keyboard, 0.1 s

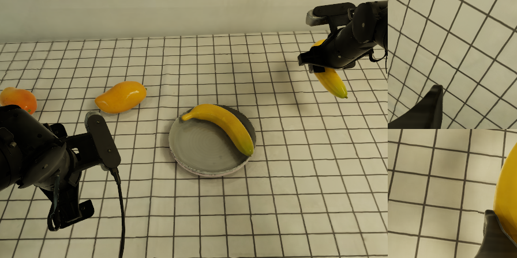R 263 481 551, -5 85 52, 99 -3 13, 34. L -221 456 263, -18 92 36, 39 40 -83, 99. Camera 579, -3 78 62, 100 4 0

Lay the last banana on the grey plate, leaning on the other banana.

R> a14 s4 q2 x34
